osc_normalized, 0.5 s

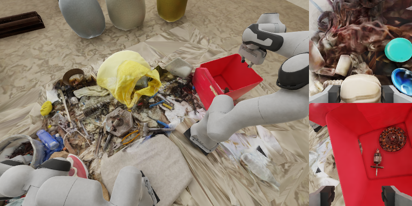R 143 -770 403, -30 15 -94, 80 -49 -34, 60. L 577 858 76, 15 16 -98, 9 -98 -15, 46. Camera 35 117 1051, 35 -27 -90, -61 -79 0

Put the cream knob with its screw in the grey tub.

[0.000, 0.000, -0.002, 0.000, 0.000, 0.000, -0.55, 0.000, -0.003, -0.004, 0.000, 0.000, 0.000, -0.06]
